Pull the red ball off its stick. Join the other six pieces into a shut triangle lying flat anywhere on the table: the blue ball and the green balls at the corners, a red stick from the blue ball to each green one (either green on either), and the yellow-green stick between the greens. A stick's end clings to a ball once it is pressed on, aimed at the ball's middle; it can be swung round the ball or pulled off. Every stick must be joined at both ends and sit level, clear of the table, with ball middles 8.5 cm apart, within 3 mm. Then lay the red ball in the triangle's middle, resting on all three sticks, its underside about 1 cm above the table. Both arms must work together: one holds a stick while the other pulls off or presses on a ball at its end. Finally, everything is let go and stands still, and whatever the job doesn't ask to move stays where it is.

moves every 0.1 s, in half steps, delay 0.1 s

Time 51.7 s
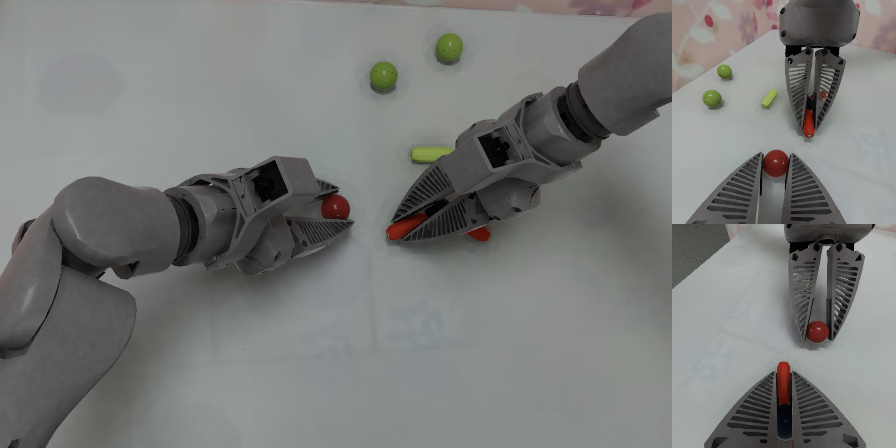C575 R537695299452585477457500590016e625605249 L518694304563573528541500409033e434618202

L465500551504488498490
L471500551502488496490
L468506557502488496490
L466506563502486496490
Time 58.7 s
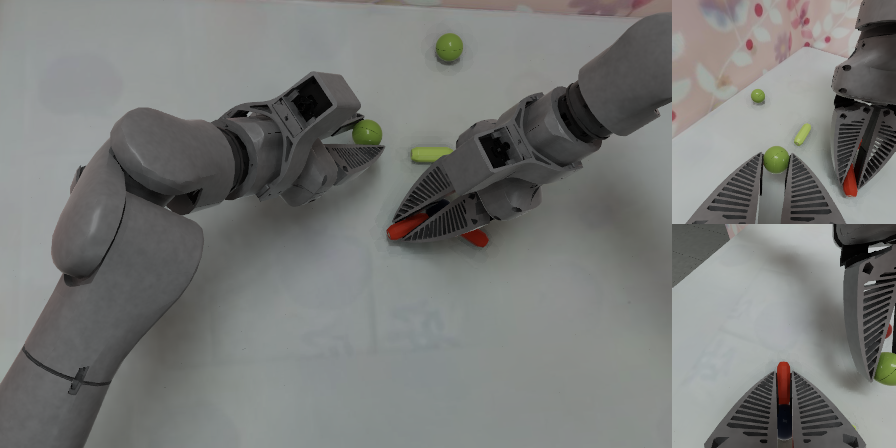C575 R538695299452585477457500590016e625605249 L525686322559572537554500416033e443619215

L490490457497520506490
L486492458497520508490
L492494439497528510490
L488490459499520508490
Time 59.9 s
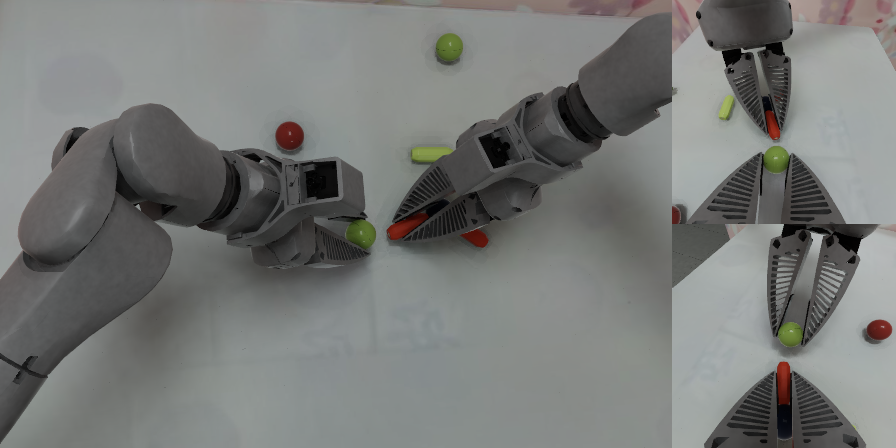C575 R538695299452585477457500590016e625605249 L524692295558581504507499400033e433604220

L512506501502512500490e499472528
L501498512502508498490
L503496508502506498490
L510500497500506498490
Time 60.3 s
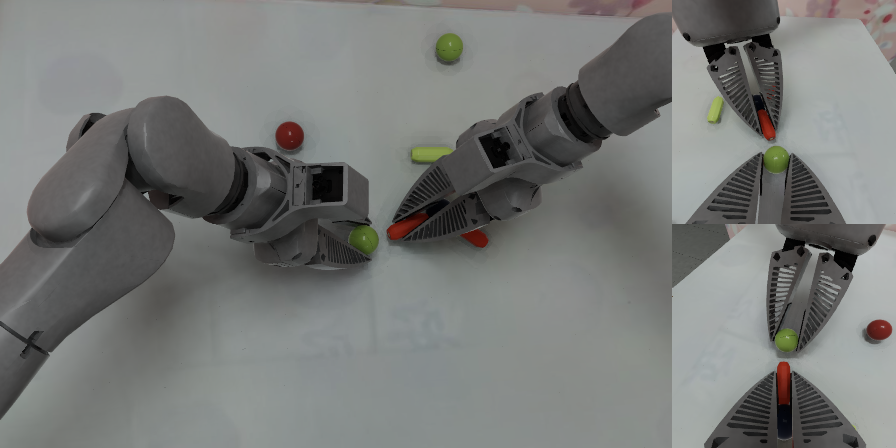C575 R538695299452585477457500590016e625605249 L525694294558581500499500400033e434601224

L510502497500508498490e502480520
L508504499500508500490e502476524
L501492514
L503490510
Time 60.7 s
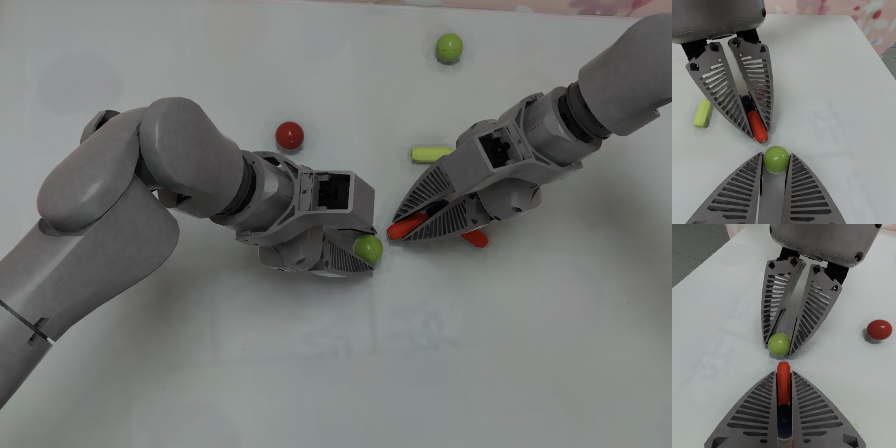C575 R538695299452585477457500590016e625605249 L527696293558581496494499400033e434599227

L506492503
L506494503
L506494503
L504496502
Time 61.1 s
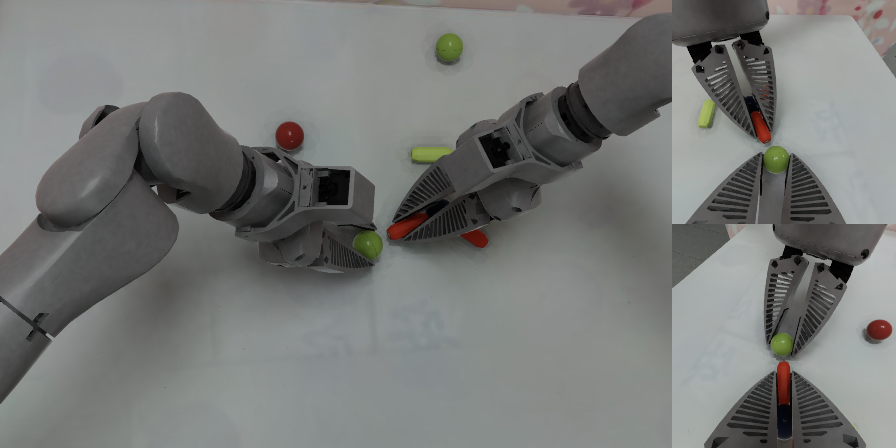C575 R538695299452585477457500590016e625605249 L527696293558581497494500400033e434599227

hold
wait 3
L504502502
L506504505
L504502504
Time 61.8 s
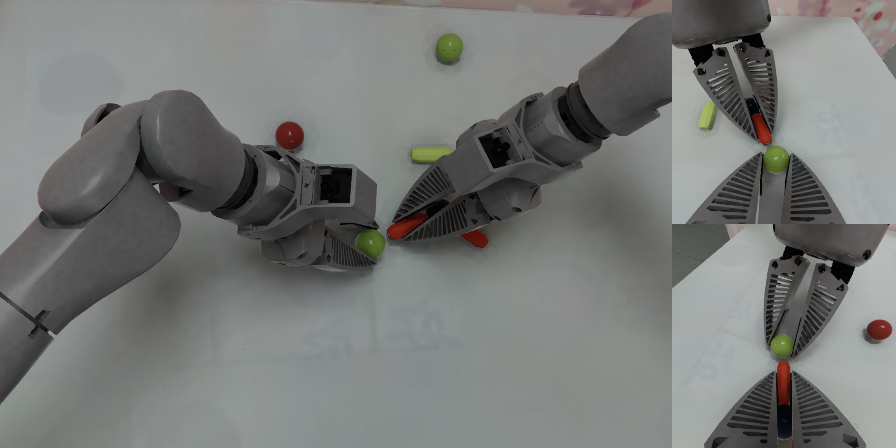C575 R538695299452585477457500590016e625605249 L527696294558581496494500400033e435599228

L503500506
L507500507e502482516
L509500507e502480518
L501492512
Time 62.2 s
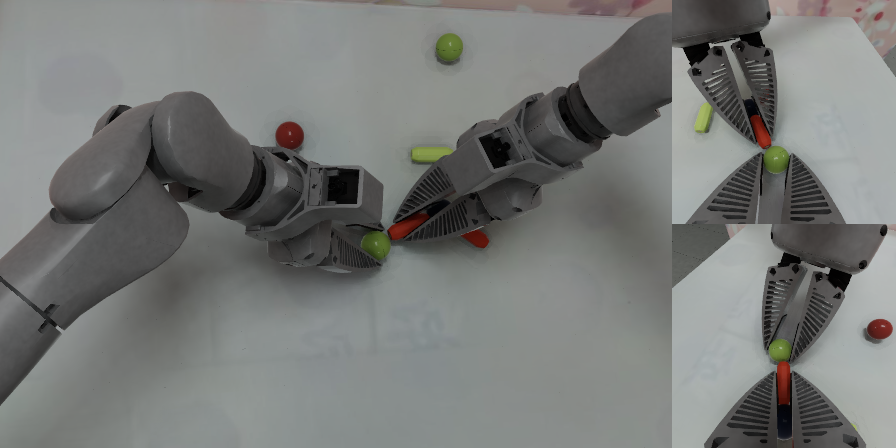C575 R538695299452585477457501590016e625605249 L529697294559581496494499400033e436598230

L497496510
L498498504
L498498504
L498498504
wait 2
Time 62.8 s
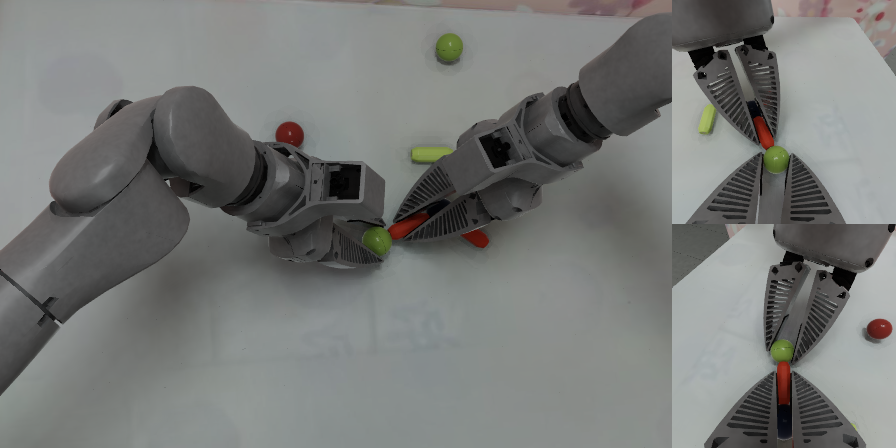C575 R538695299452585477457500590016e625605249 L529696295558581496494500400033e436597231

hold
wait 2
R498500500500500500515
R498500500500500500515
R500500500500500500513
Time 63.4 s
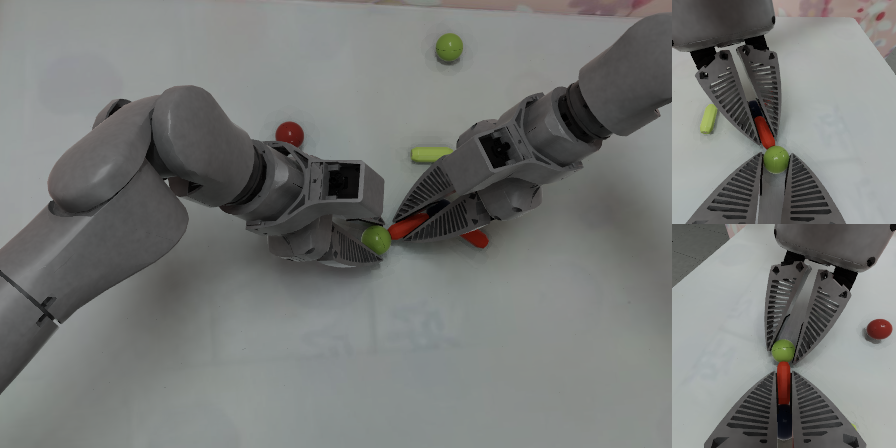C575 R538695299452585477457500590022e625605249 L529696295558581497494500400033e436596231

hold
hold
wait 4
R510482505
R519466510
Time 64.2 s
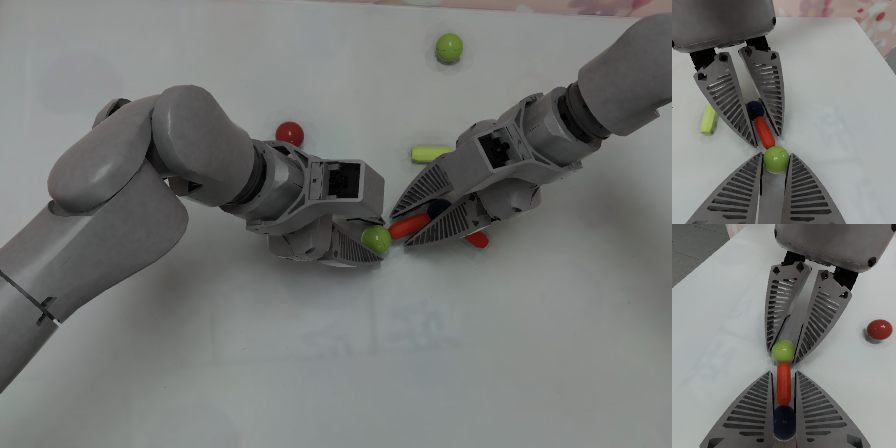C575 R538695299452585477457501590028e625605249 L529696295558581497494500400033e436596231

R529452535505506494500
R533446553507510489500
R524464567510516481500e501450530
R517484574512520475500e484452537
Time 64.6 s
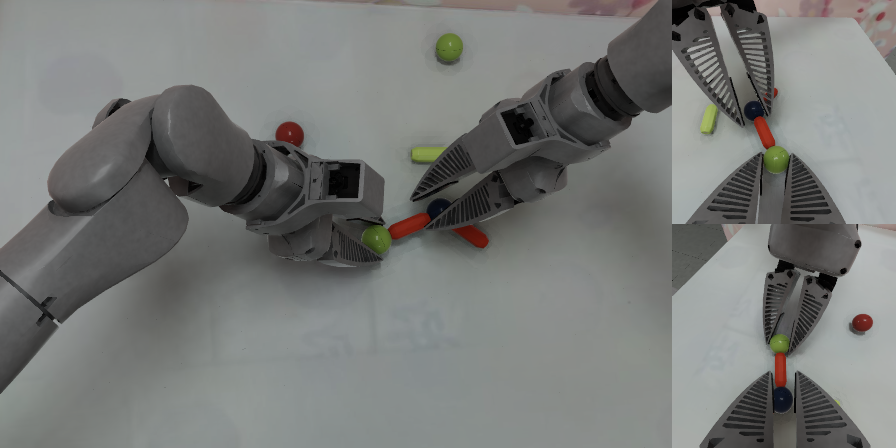C575 R543688304456588480461502592028e627600251 L529696295558581497494500400033e436596231

R503482555510512485500
R500486544507510487500
R510500545508514481500
R508498543508514483500
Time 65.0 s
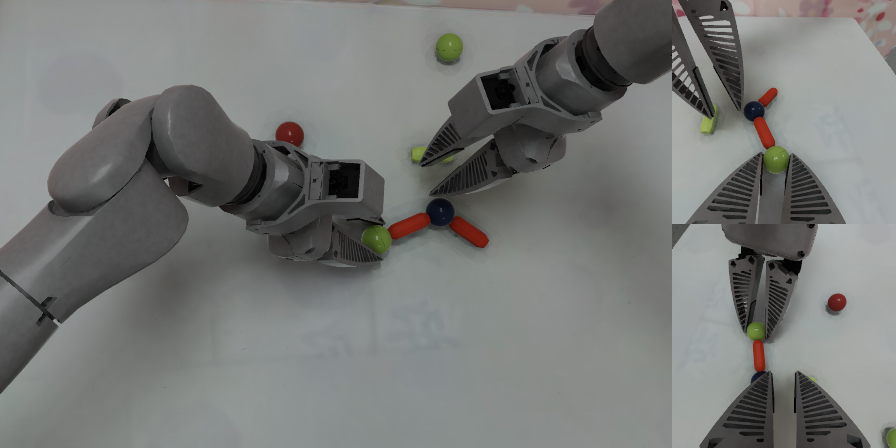C575 R544687313466593488471501596028e624595256 L529696295558581497494500400033e436596231

R508496537506516484500e480472522
R511496533505516486500e482470520
R506484537507514489500
R505490527505512490500
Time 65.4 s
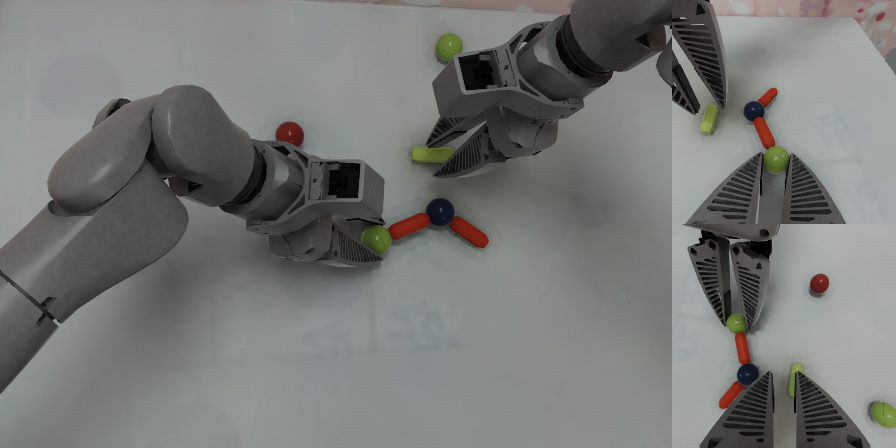C575 R546687319475597494481501598028e620591260 L529696295558581497494500400033e436596231

R503496514503506494500
R507496515503508494518
R510496517503512492518
R510496517503514492510e487480513
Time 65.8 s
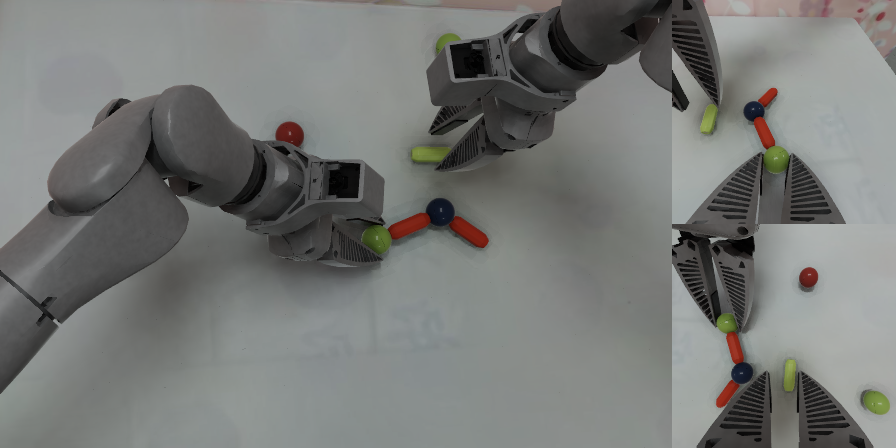C575 R547687321479598497488501599040e617590261 L529696295558581497494500400033e436596231

R509496515501514492500e485478513
R508488521503512492500
R503492514502506496500
R503496506
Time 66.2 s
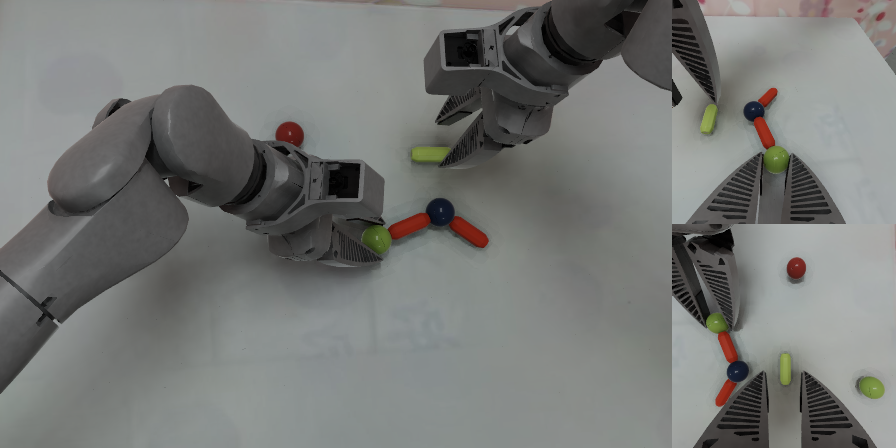C575 R548686323484599498496501600044e615587263 L529696295558581497494500400033e436596231

R503496506
R501496506
R501496506
R502498504
R502498502
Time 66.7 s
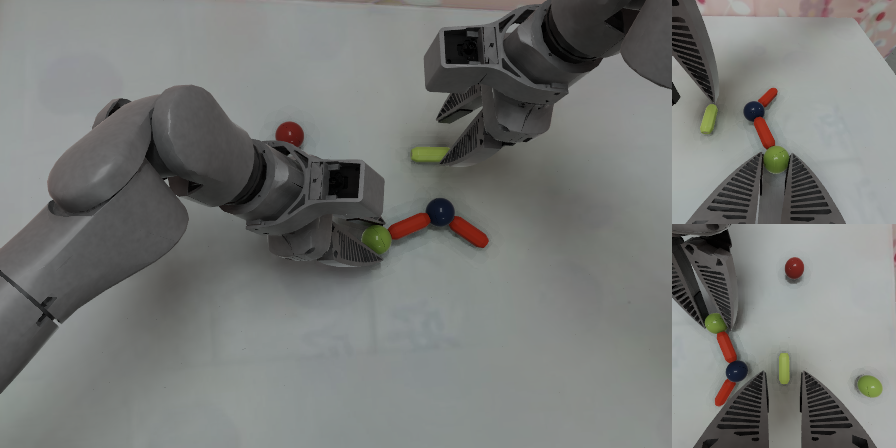C575 R548686323484599499496501600044e614587263 L529696295558581497494500400033e436596231

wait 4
R498520500500498500494
R494540499500498500494
R492552497
R492554495
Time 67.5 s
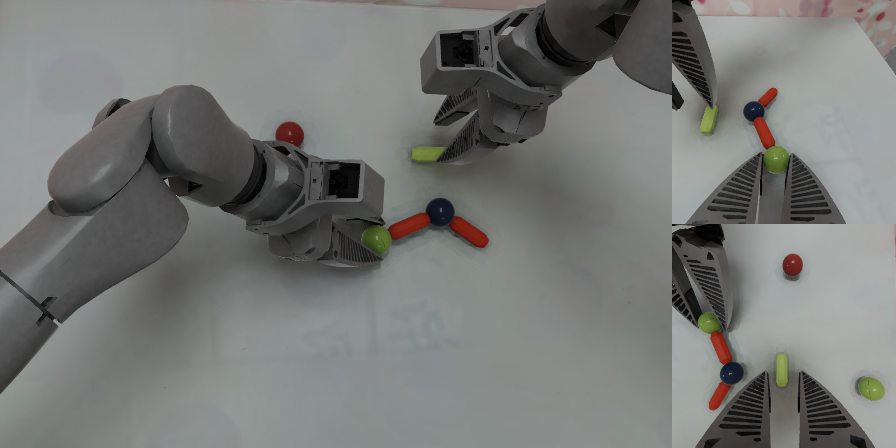C575 R548689324484599499496500600039e613588263 L529696295558581497494500400033e436596231

R496542496 Le499486508
R498532496 Le499484510
R500522500 L499492510
R500518498
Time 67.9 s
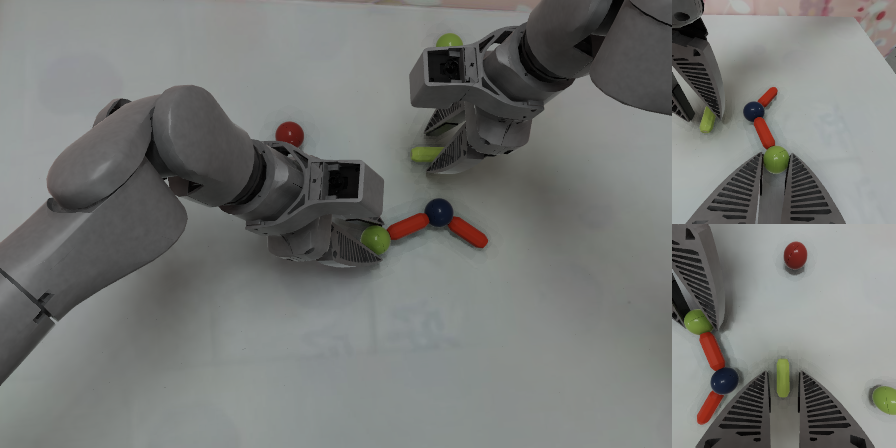C575 R547696324484599499496501600039e611592262 L529696295558581496494500400033e435595231

R500512498
R500508500
R502504500502498498461
R502502500500498498461
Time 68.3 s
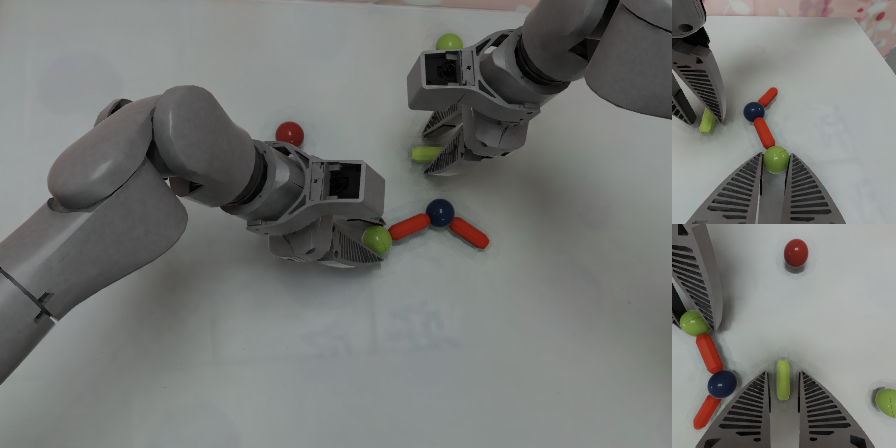C575 R546697324484599499496500600028e610593262 L529696295558581496494500400033e435595232

R502502500500498498483
R504502500500498500486
R504486500500498500486 L510500519501490490490
R504470500500498498486 L520500538500480482490
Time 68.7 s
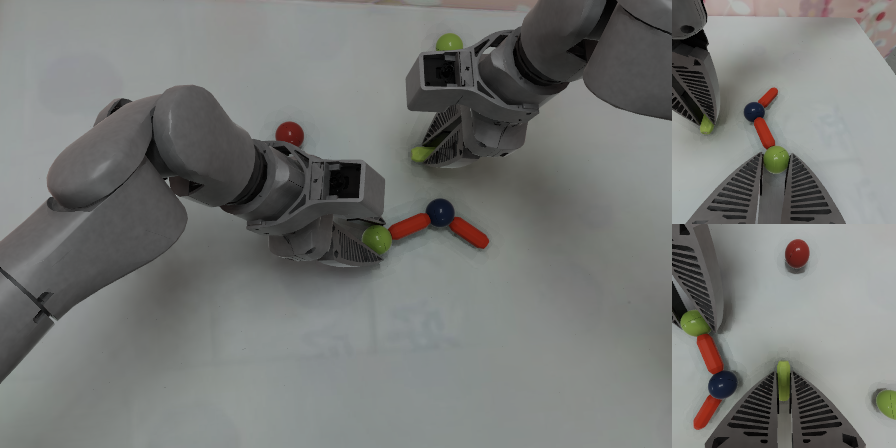C575 R546697323484599499495501600015e611592262 L530695296560580498495501400033e435595231

R508452497502502498490 L522510542498472478490e505526486
R513444489502508500490 L528512543500472476490
R522450476500516502490 L526512545502472476490
R531460471500520500490 L530510543502470476490
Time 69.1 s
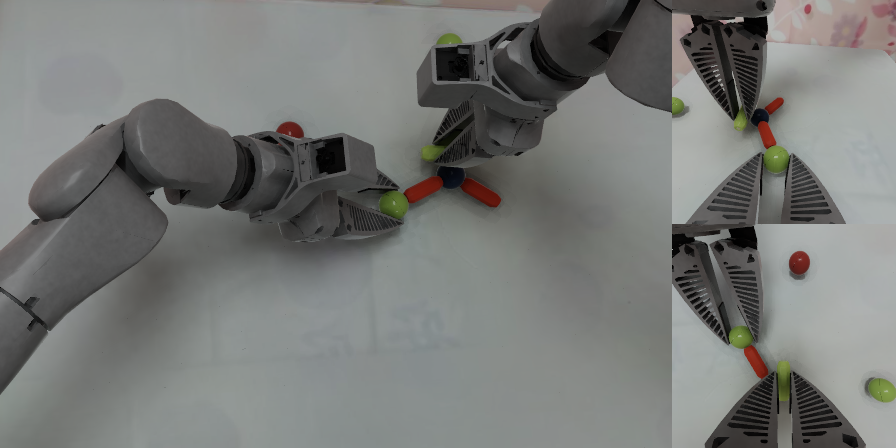C575 R548689321485599499499501600015e615589262 L535695307571569511514502401033e436599229

R534484463500522500490 L525512533500476480490
R530500463502522500490 L520514522500482484490
R523512468500514500490 L513510513501488492490
R510524477498510500490 L506508499
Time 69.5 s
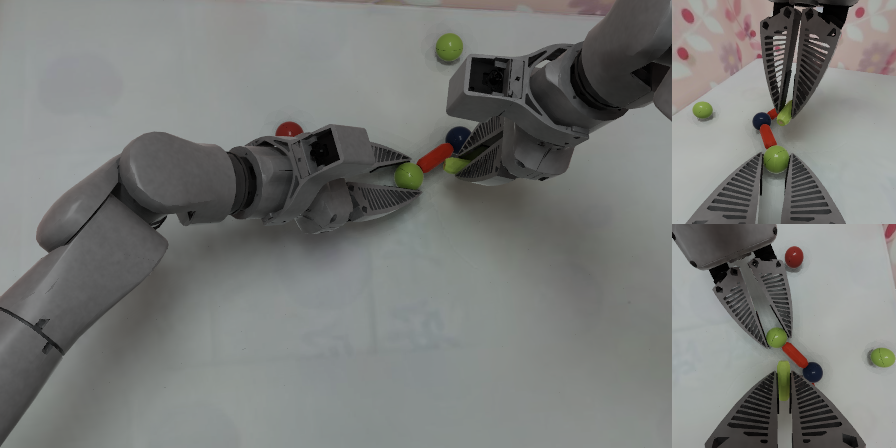C575 R554685315485599503513499599015e623589259 L539695315577559525530501405033e438605226

R500528484498510500490 L502504496
R498530480498508500490 L498504496
R495518485e502502498 L498504498
R493514491e500496502 L498506498
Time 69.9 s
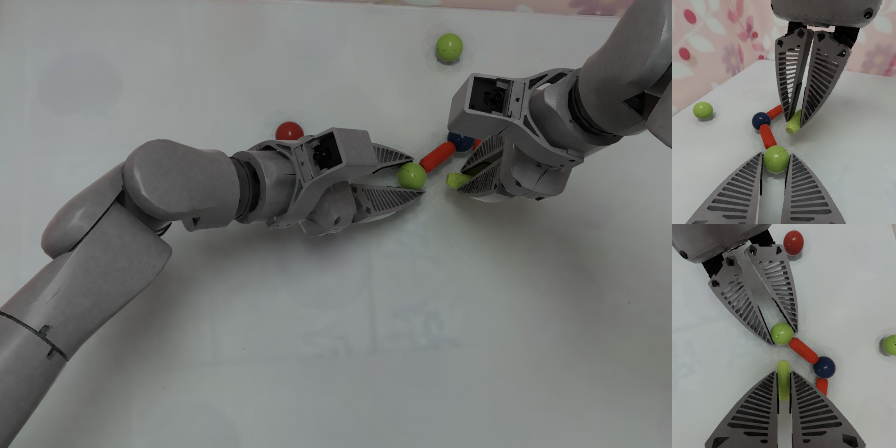C575 R555690311485599503519500598015e624593257 L540695314577559525531501405033e438606225

R493508507 L498504498
R489510507
R492512501
R492514499
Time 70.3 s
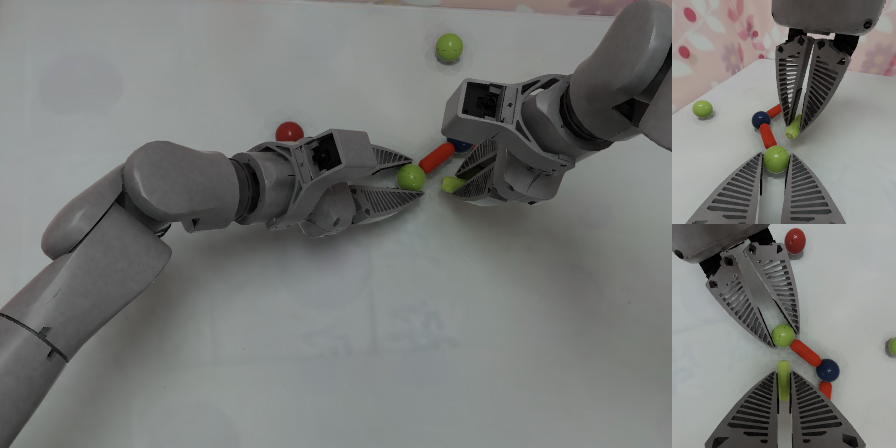C575 R554691312485599503519500598015e623593257 L540696314577559525531500405033e438606225

R494516499
R494516499
R496514500e498494504
R496510500e500492504
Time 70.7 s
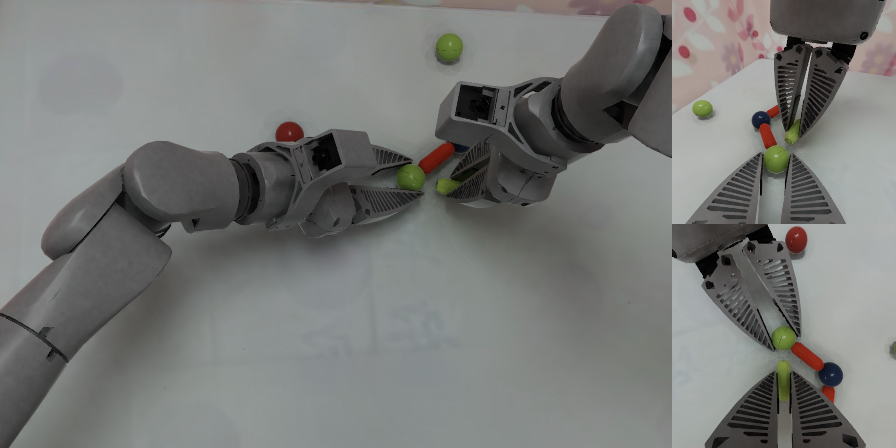C575 R553694311485599502519501598015e622593257 L540696314577559525531500405033e438606225

R495496510
R495496506
R496498502
hold
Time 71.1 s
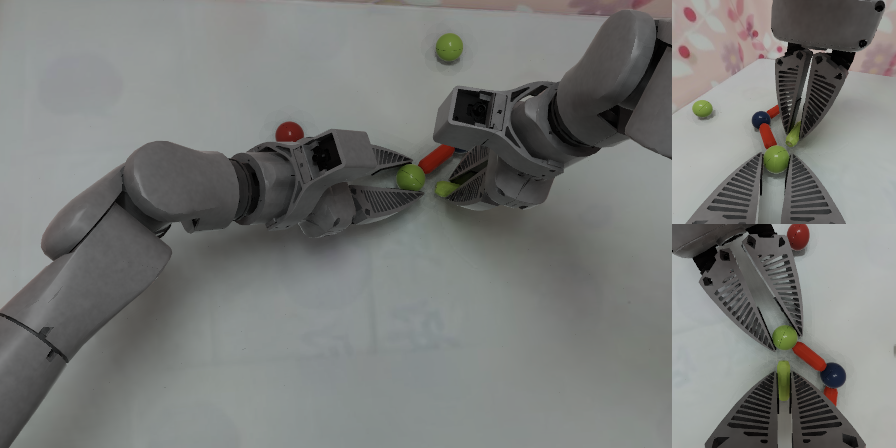C575 R553694311485599503519500598015e622592258 L540696314577559525531500405033e438606225

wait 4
R496494504
R491490505
R490492503
R490496499
R494498499
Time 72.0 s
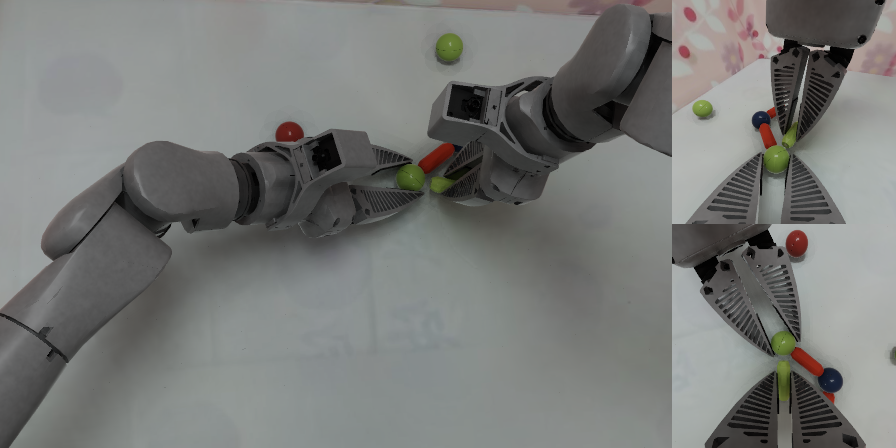C575 R551693312485599503519500598015e621592259 L540696314577559525531500405033e438606225

R492498501
R488496501e493486509
R488496501e493484509
R491496505
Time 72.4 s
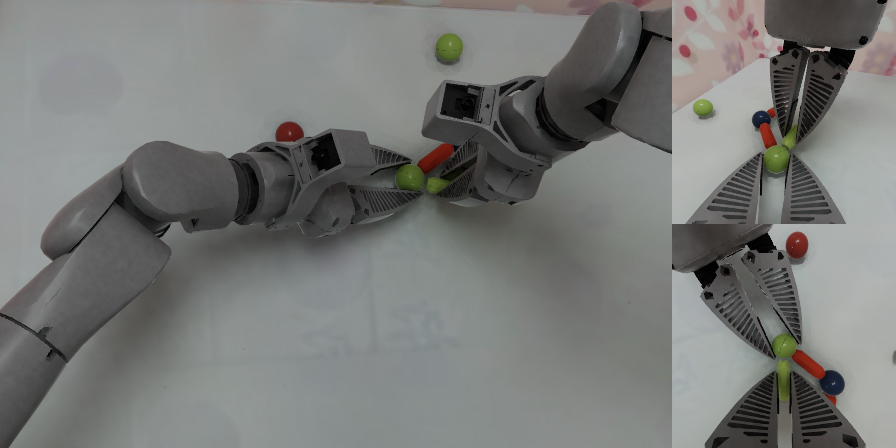C575 R550694312485599502519500598015e619591259 L540696314576559525531500405033e438606225

R494498501
hold
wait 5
R500500500500500500514
R500500500500500500514
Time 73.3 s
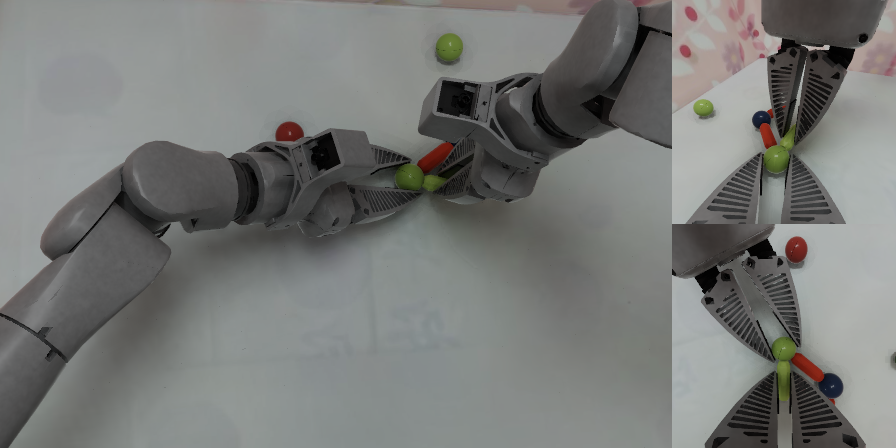C575 R549693312485599503519500598015e619590260 L539696314576559525531500405033e438606225

R500500500500500500512
hold
hold
hold
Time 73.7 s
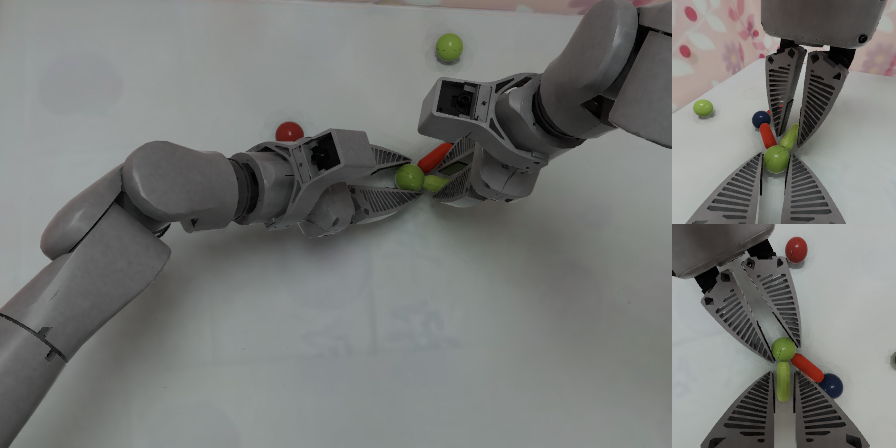C575 R549693313485599503519500598026e619590260 L540696314577559525531500405033e438606225

hold
L502504500
L500508500
R502480498 L498506500500500500514
R506460499 L498504500500500500514
R513440507500504502500 L498504500500500500513
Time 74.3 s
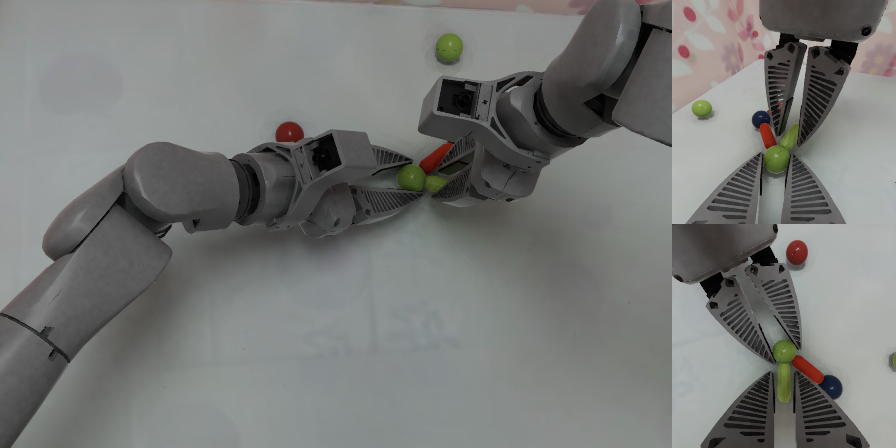C575 R549691312485599503519500598026e619589260 L540696314577559525531500405038e438606225

R515430515502508502500 L496504500
R513448515502508502500e513462507 L496504500
R511474533502518504530e504480504 L480490496
R514486566503528506530 L463476490
